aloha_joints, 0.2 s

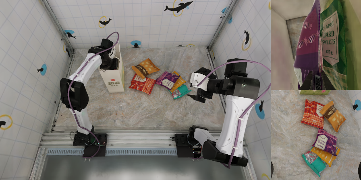R joints -13 60 91 -94 -39 -87, 182 -237 349, 49 53 -69, 87 -26 42, 96. L joints -18 109 98 -57 1 -11, 429 175 171, 37 -13 -92, -12 -99 9, 9. Camera -174 0 943, 49 3 -87, 1 -100 -3
[-0.313, 1.899, 1.714, -0.996, 0.021, -0.183, 0.09, -0.232, 1.055, 1.588, -1.637, -0.688, -1.517, 1.00]

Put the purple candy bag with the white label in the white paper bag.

[-0.313, 1.919, 1.688, -0.907, 0.086, -0.193, 0.00, -0.232, 1.055, 1.588, -1.637, -0.688, -1.517, 1.00]
